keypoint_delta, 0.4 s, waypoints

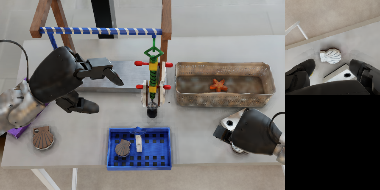R 212 674 313, 8 97 25, -95 0 31, 58, tips -24 64 126, -23 132 118, -53 60 57. L -76 471 314, 71 69 10, 64 -70 30, 60, tips 6 47 129, 6 117 134, 42 40 58. Camera 702, -2 83 55, 100 2 0

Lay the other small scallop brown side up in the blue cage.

R500518499497499500506500497t500499500i500500500m500500500 L500500500504495502496505498t500501500i500499500
